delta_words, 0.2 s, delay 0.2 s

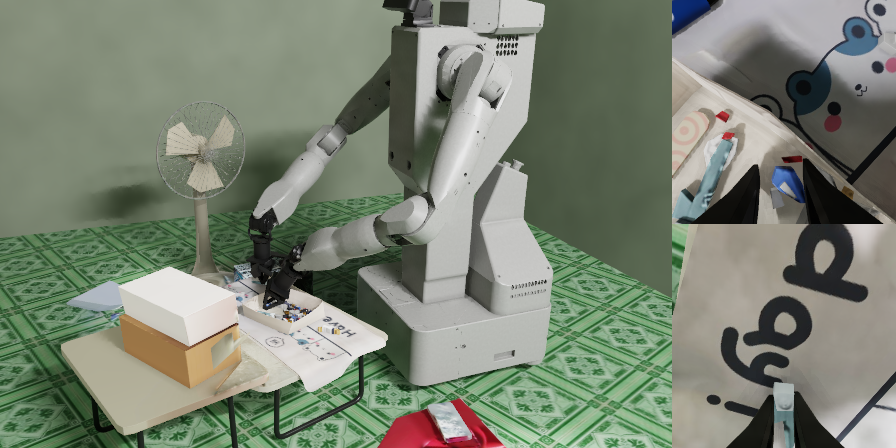R -247 921 1965, 1 100 -1, -42 0 -91, 12. L -219 920 1787, -56 82 12, 3 -13 99, 27. Camera 940, 0 34 94, 100 0 0

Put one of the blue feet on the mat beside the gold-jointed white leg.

R open 15 L right 2 down 3 tipaway 0 close 7
